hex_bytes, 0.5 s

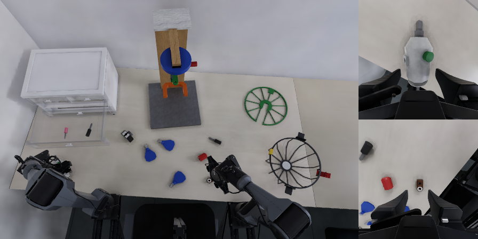R 177 1013 135, -2 100 2, 40 3 -91, 48. L -522 1040 142, 1 100 -1, 86 0 51, 84. Camera 1088, 2 93 37, 100 -2 0

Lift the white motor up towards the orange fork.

7F980880080080080084180580288E800800800260
